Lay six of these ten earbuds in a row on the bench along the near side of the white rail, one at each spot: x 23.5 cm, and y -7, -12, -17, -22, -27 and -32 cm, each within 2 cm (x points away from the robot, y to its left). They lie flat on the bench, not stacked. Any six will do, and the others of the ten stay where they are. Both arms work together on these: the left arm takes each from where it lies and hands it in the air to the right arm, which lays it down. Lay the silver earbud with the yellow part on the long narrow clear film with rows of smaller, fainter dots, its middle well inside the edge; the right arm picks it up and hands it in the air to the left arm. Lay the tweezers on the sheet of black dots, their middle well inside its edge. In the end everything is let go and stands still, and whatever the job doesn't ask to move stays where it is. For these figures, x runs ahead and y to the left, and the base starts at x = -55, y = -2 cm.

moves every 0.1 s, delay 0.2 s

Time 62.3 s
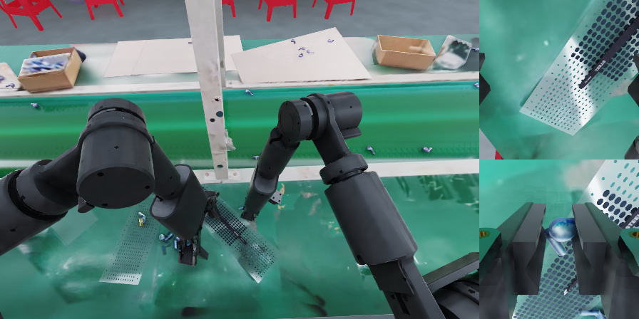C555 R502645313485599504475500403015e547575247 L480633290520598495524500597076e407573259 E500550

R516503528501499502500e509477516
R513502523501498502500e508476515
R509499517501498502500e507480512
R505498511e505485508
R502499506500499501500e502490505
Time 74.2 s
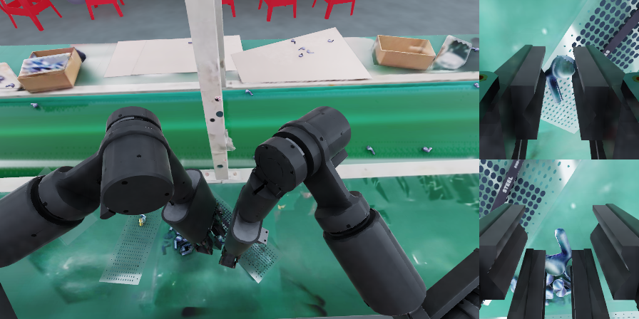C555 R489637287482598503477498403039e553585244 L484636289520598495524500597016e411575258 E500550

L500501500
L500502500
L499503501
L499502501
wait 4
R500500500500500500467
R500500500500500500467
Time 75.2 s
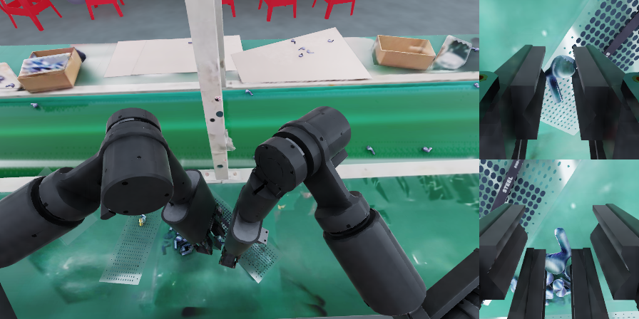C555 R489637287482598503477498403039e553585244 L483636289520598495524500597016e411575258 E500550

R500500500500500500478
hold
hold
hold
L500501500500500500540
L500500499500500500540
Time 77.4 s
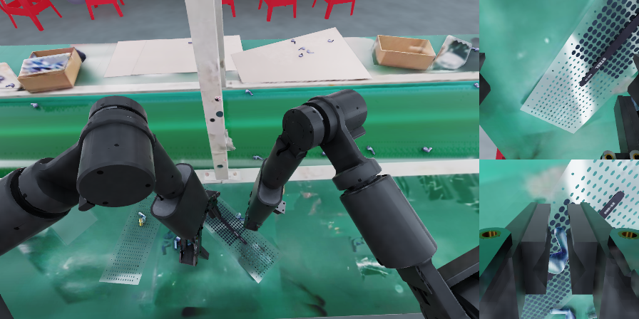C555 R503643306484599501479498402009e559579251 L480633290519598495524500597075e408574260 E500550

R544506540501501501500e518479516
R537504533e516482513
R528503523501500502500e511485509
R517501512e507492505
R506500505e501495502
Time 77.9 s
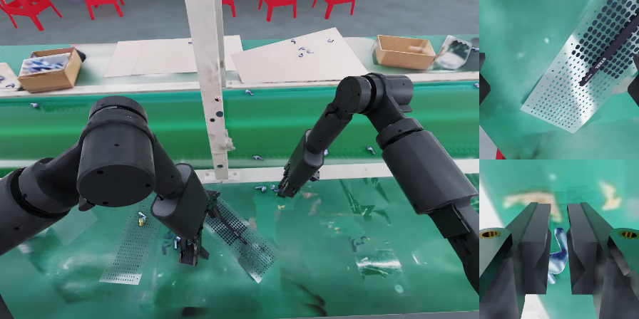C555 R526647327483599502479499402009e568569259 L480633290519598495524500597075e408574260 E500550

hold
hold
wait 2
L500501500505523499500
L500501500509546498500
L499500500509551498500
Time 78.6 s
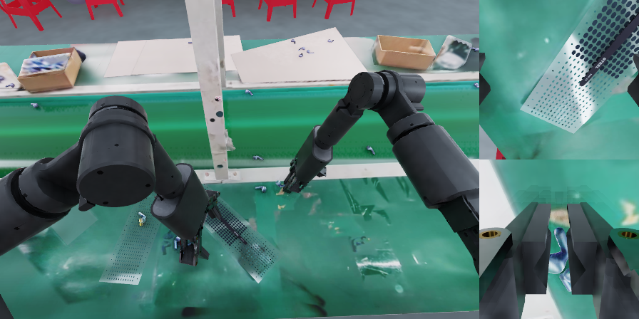C555 R529647329482598503478499402009e570567260 L480633290519598495532499595075e408573260 E500550

L499500501510551498500
L500500501510550498500
L500500500509550498500
L500500500509551498500e499499501
L499501500510551498500e500503499
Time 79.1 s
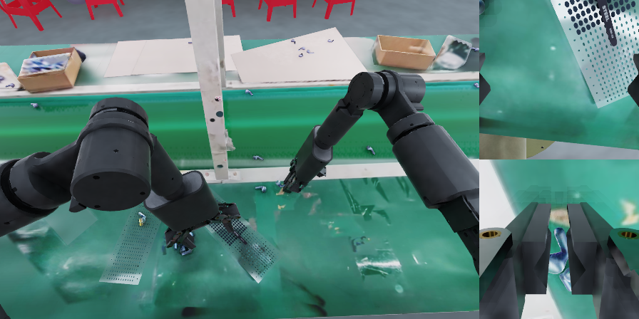C555 R529647329482598503479499402009e569567260 L481633289519598495593483534075e404569264 E500550

L499501500505527499500
L500501501501504500500
L501500500
hold
L493505506500501501500e498502500
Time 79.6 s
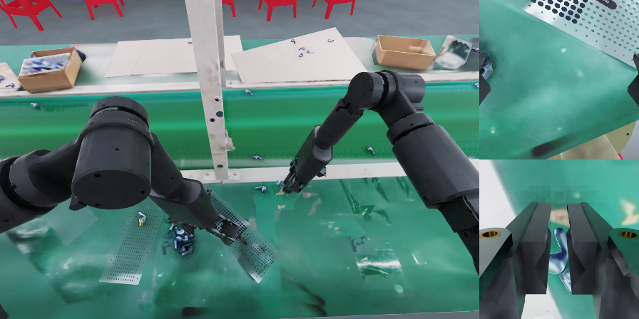C555 R529647329482598503479499402009e569567260 L480633289519598495593481469075e403568264 E500550

L474515521502504505500e494503500
L454525533504506509500e491505500
L443530536504508511500e489507499
L444527530502507511500e490506499
L460518518501504508500e493504499
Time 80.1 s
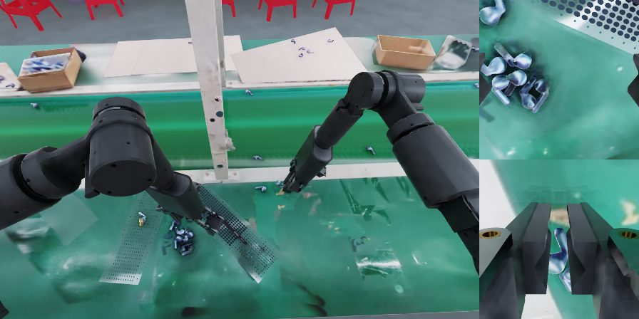C555 R529647329482598503479499402009e569567260 L467640299509600499591491460075e401569264 E500550

L484507506500502503500e497503500
L497502501
hold
hold
hold
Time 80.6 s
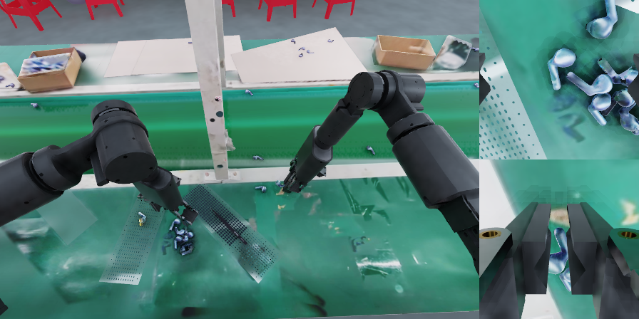C555 R529647329482598503479499402009e569567260 L453646307500600500590500456075e399570264 E500550

L500501500500492500460
L499501500500485500460
L499501499500483500467
L499501500500483500487
L499502500500483500500e504509495
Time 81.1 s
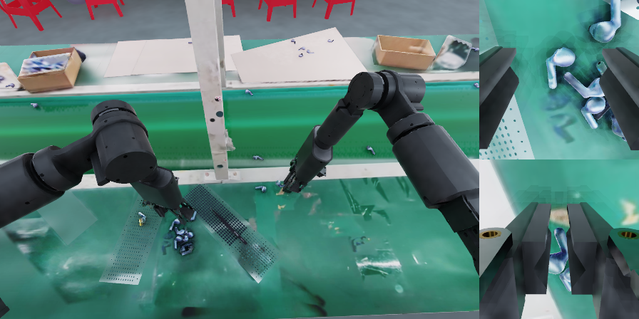C555 R529647329482598503479499402009e569567260 L453647306500600500595500470039e399571263 E500550

L499502500500483500505e504509495
L499502499500483500500
L498501499500483500500
L499502499500489500500
L500502500500496500500
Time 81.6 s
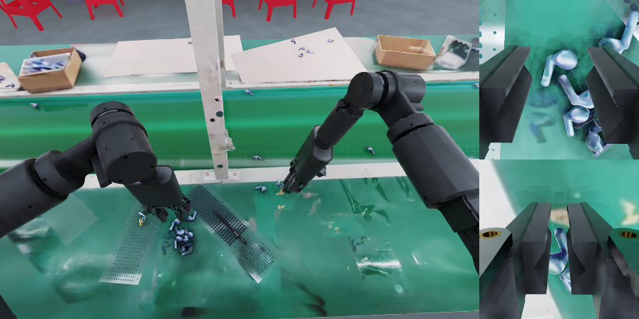C555 R529647329482598503479499402009e569567260 L453647307500600500600500499033e400574262 E500550

L500502500500497500500
L500503500500496500500
L500503500500497500500
L500503500500497500500
L499503500500496500500
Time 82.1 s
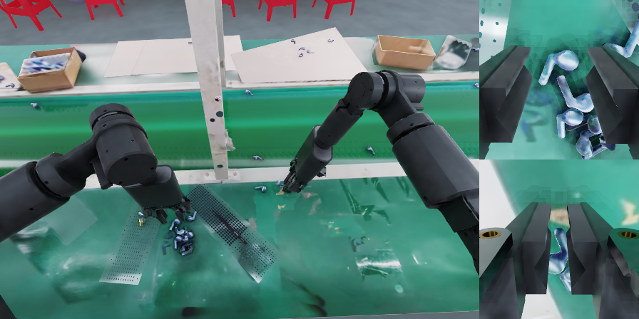C555 R529647329482598503479499402009e569567260 L452648306500600500599500512033e401575261 E500550

L500503500500497500500
L500503500500497500500
Le496498502
Le496497503
hold
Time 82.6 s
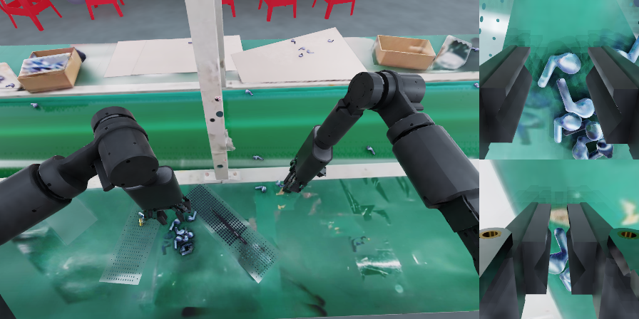C555 R529647329482598503479499402009e569567260 L452649306501600499598499518033e401576261 E500550

hold
hold
R500503500 L499501501
R500505500 L499503501
R499505500 L499503501
R499504500 L499503502
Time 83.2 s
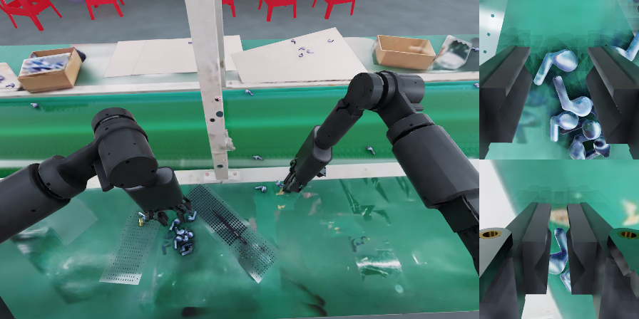C555 R529648329482598503479499402009e569567260 L453650306501600499598499519033e400576261 E500550

R500504500 L499503502
R500504500 L499502501
R500503500 L500502501
R500502500
R500502500 L500502500
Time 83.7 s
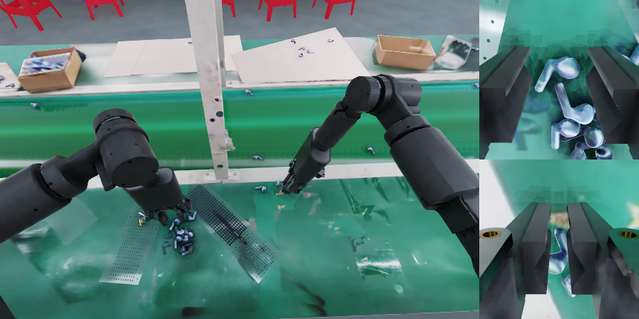C555 R529649330482598503479499402009e569567260 L452651307501600499598499519033e400576261 E500550

R500503500 L499503500
R500503500 L500503500
R500502500 L500502500
R500502501 L500502500
R500503501 L500503500
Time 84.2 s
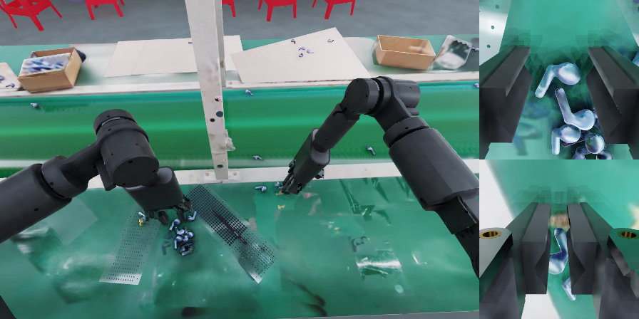C555 R528650330482598503478499402009e569567260 L452652307501600499598499519033e400576261 E500550

R500503500 L500503500
R500502500 L500503500
R500502500 L500503500
L500503500
hold
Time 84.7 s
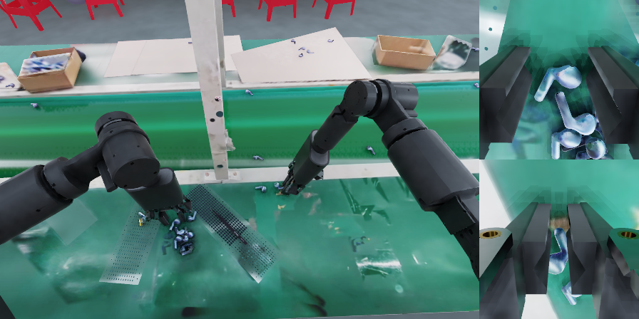C555 R528652330482598503478499402009e569567260 L452653307501600499598499519033e400576261 E500550

hold
hold
hold
R500501500500500500532 L500500500500500500495
R500501500500500500532 L500500500500500500495
R500501500500500500525 L500500500500500500494
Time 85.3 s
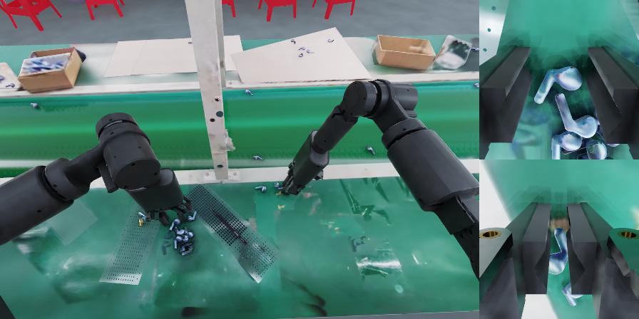C555 R528652330482598503478499402012e569567260 L452653307501600499598499519033e400576261 E500550

R500500500500500500507 L500500500500500500494
L500500500500500500494
L500501500500500500494
L500501500500500500494
L500501500500500500495
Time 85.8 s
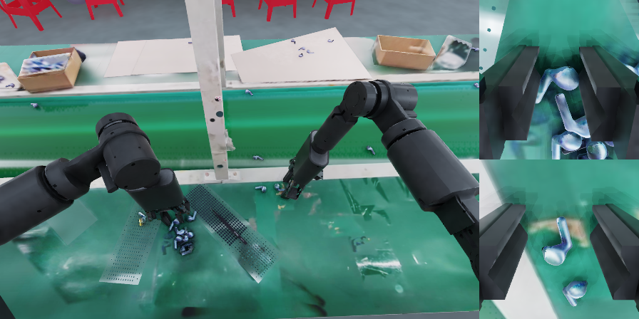C555 R528652330482598503478499402038e569567260 L452653307501600499598499519023e400576261 E500550

L500500500500500500495
L500500500500500500507
hold
hold
hold
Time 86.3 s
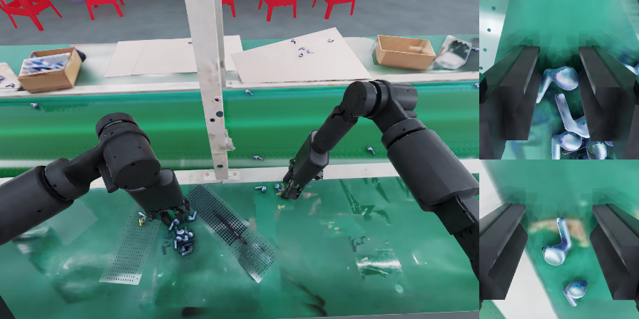C555 R528652330482598503478499402038e569567260 L452653307501600499598499519022e400576261 E500550

R500495500 L500497500
R500489500 L500494500
R500486500 L500493500
R500486500 L500492500
R500487500 L500492500
R500487500 L500493500
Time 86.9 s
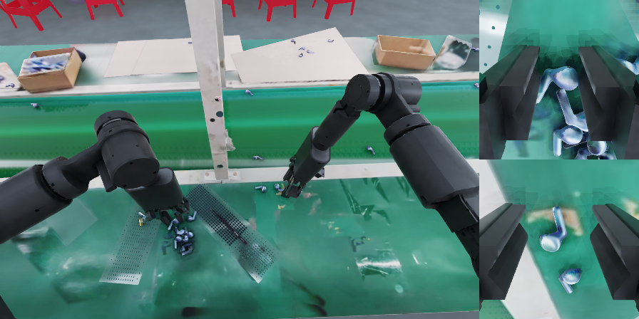C555 R528648329482598502479498402038e569567260 L452651307501600500598499518022e400576261 E500550

R500487500 L500493500
R500491501 L500495500
R500496501 L500498500500479500500
L500500500500457500500
L500500500500453500500
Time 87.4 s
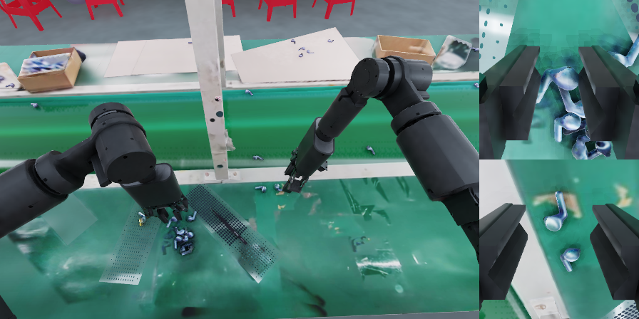C555 R528642330482598503479499402038e569565261 L452648307500600500598500518022e400574262 E500550

L501501499500454500500
L501501500500454500500e501501499
L501500499500454500500e499499501
L499500500500475500500
L500501500500496500500
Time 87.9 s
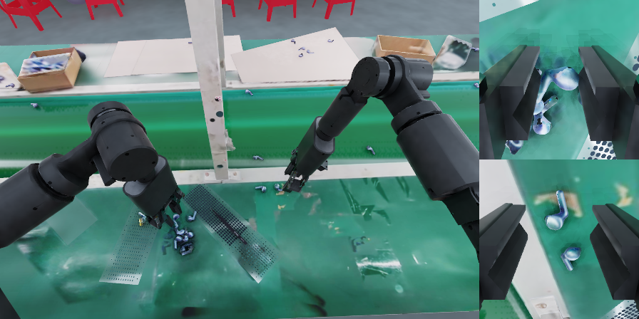C555 R528641330482598503479499402038e569565261 L452648308501600500539500592022e403577259 E500550

hold
hold
L510498497500500498500e501500500
L533494488500499494500e504499500
L556491474499499490500e506498500
L566489462497499488500e507497500
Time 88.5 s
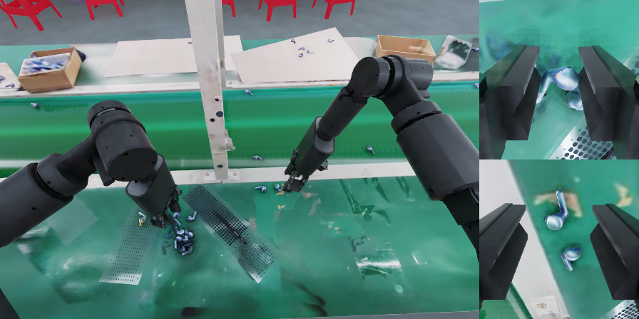C555 R528641330482598503479499402038e569565261 L455647307503600500525499597022e403577259 E500550

L559489459496500490500e507497500
L537493470497500494500e505498500
L514497489e501500500
L503500498
hold
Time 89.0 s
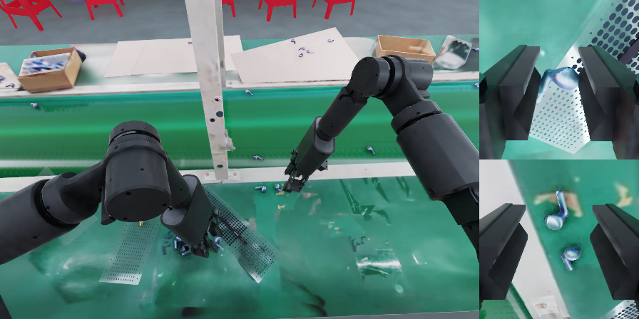C555 R528641330482598503479499402038e569565261 L481642290519598495523500597022e407576259 E500550

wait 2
R497501497e498501500
R489501490499500499500e494506497
R477501481499500498500e489512493
R467502471e487520488
R459501460500500498500e485525484
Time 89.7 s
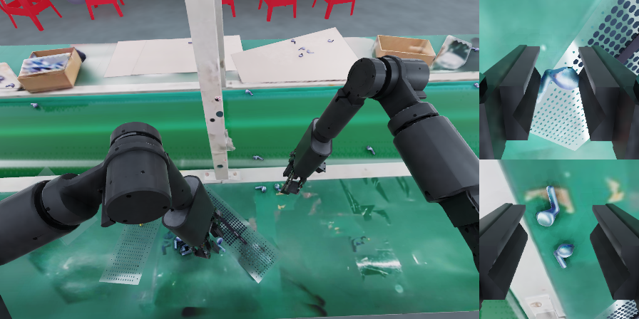C555 R525641327483599502478498403038e567567259 L482641289519598495524500597022e407576259 E500550

R454499453e482525482
R452497446e481525480
R456494445e483523479
R461492446500500502500e484520480
R467491452e488518481
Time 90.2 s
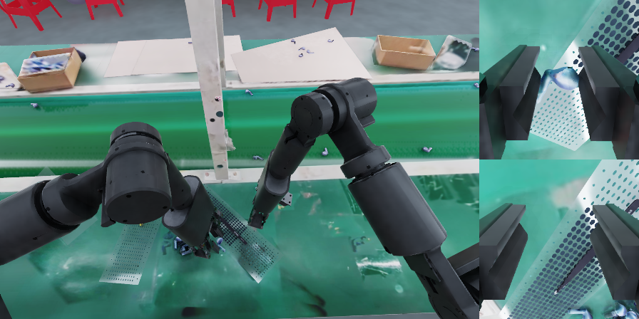C555 R502640304485599502477498403038e559578251 L482641289519598495524500597022e407576259 E500550

R476494461500499502500e490513485
R486496477e495508491
R495499490e498503496
R499500498
hold
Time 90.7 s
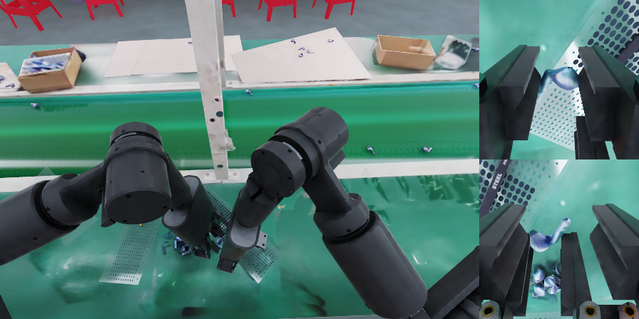C555 R489636285482598502478498403038e553585244 L482641290519598495524500597022e407576259 E500550

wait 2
L501494500
L502488500
L502486500
L502490500
L501496500
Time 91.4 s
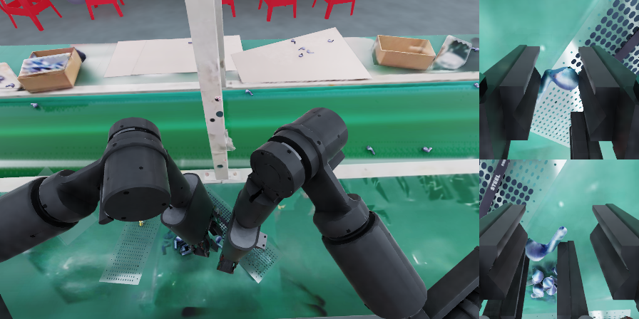C555 R489636284482598502478498403038e553585244 L481640290519598496524500597022e407575260 E500550

hold
hold
hold
R500500500500500500467
R500500500500500500467
R500500500500500500478
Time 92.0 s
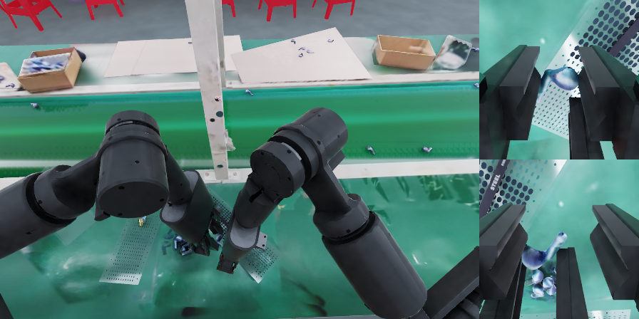C555 R489636284482598502478498403033e553585244 L482637290519598496524500597022e408573260 E500550

hold
hold
hold
L500500499500501500540
R500501500500500500507 L500500500500501500540
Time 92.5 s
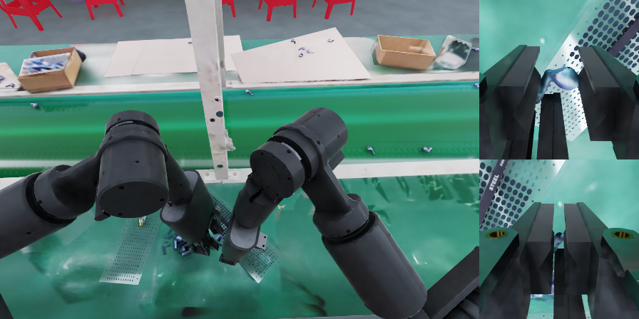C555 R489636284482598502478498403005e553585244 L482637290519598496523500597022e408573260 E500550

L497495501500500500540
L494490501500500500527
L492489502500500500515
L494493502500499500508
L498497501
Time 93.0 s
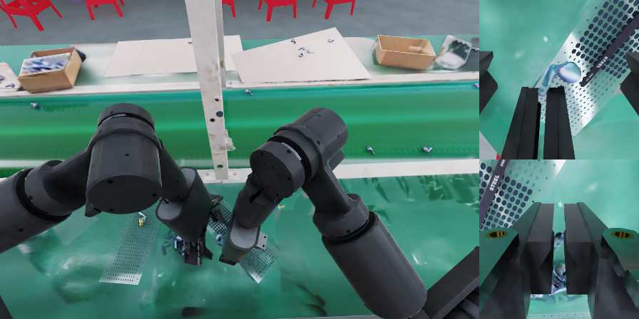C555 R489636284483598502478498403006e553585244 L481634290519598495525500597072e407572261 E500550

hold
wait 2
R506503506e504500502
R522512524499499498500e513497509
R543520546499498497500e525491518
R562522561499499498500e535487523
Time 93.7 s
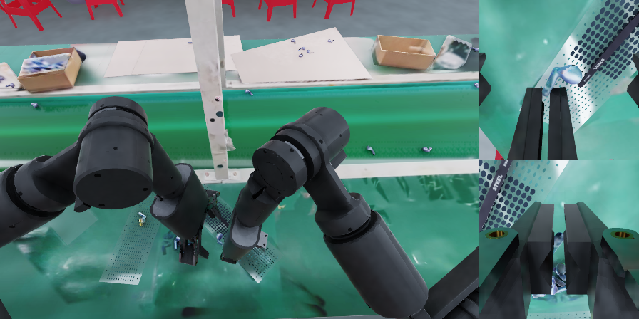C555 R490637286483598502478498402006e555585245 L480633290519598496524500597075e406572261 E500550

R574520566e540483524
R580515566500501501500e542479523
R576508557501502502500e538478519
R563502544502502502500e530481513
R538500525e518488508
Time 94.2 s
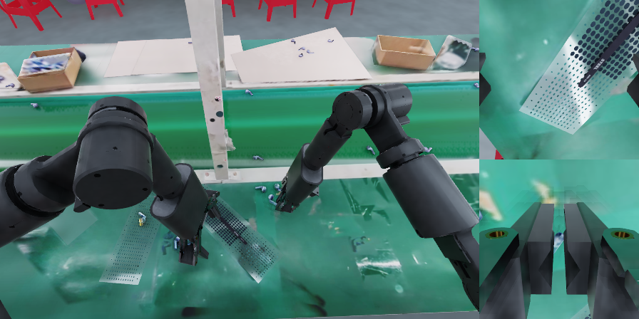C555 R526647318484599501481498402006e572577255 L480633290519598496524500597075e406572261 E500550

R515500509e507495503
R502500502
R500501500
hold
hold
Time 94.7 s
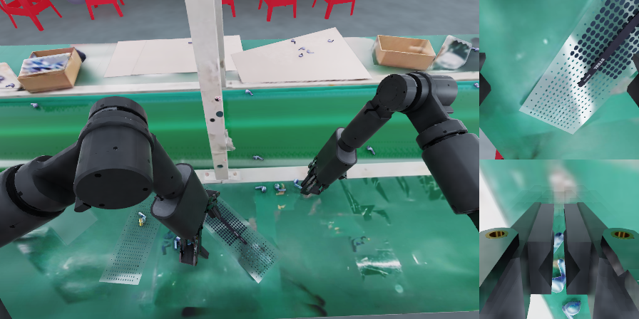C555 R541647327483598502479499402006e580572258 L480633290519598496524500597075e406572261 E500550

L498502501500502500500e499501500
L492505504501506501500e496501501
L486509508503510502500e494501501
L479513511504514504500e492502501
L474515512504518505500e491502501
L471516513504520505500e489502501
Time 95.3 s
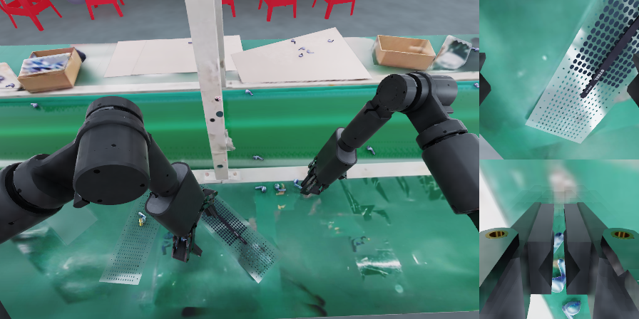C555 R541647327483598502479499402006e580572258 L477634292518598496532498595075e405572262 E500550

L469517513503520506500e488502501
L469516513502519506500e489501501
L472514511502518505500e489502501
L475512509502515505500e490502500
L480509507501512504500e493501500
